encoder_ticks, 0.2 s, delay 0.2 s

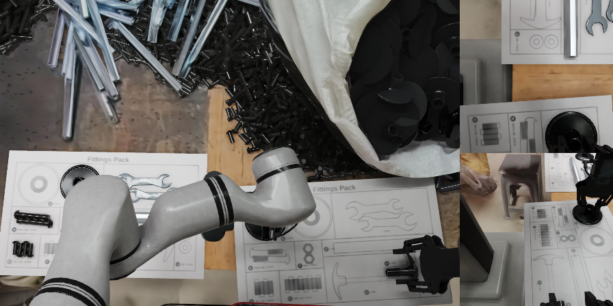R joints 8 65 -137 -83 -63 -52 71, 178 -241 84, -3 57 -82, 100 6 0, 42. L joints -66 -126 132 57 131 79 -339, 260 -18 40, -1 -1 -100, 100 0 -1, 27. Camera 134 45 1034, 24 0 -97, 2 -100 0
2142,2784,493,1104,1334,1458,2856,42,1295,612,3554,2700,3533,2952,-1808,27

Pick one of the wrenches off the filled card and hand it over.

2232,2815,458,1053,1291,1507,2998,45,1267,641,3590,2722,3480,2944,-1838,27
